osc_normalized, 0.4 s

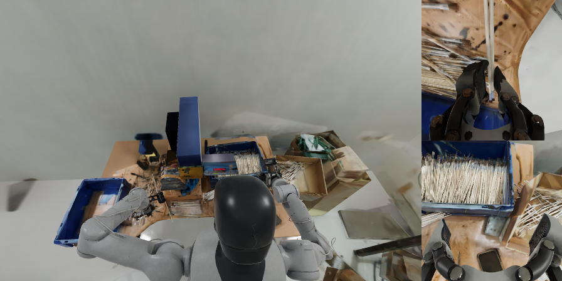R 465 -255 276, 83 9 -54, 13 -99 3, 121. L 315 478 49, 3 0 -100, -88 -48 -2, 6. Camera -84 75 1235, 64 0 -77, -2 -100 -2

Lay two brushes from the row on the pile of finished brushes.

[0.000, 0.000, 0.000, 0.000, 0.000, 0.000, -1.00, 0.019, 0.201, 0.006, -0.016, 0.010, 0.443, 0.94]
